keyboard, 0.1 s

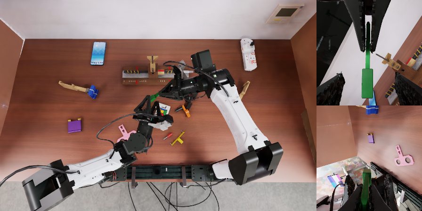R 16 625 254, -86 50 -4, 50 86 -9, 4. L -22 645 232, 23 -4 97, 50 86 -9, 56. Camera 903, 0 95 31, 100 0 0

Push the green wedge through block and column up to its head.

R> x4 L> a1 w1 x3
